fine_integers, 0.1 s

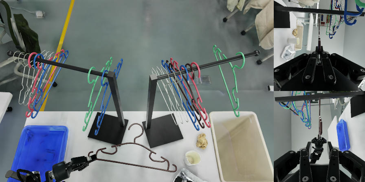R 224 -180 344, 50 87 -4, -8 0 -100, 39. L 309 175 339, 41 -91 -5, 8 -1 100, 6. Camera 159 -25 1223, 48 2 -88, 2 -100 -1
22398,-18019,34419,-15511,4725,-3451,3934,30929,17521,33927,15745,3952,2723,568

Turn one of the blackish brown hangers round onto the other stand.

22394,-18018,34415,-15500,4732,-3453,3976,30940,17348,34015,15665,3952,2685,0
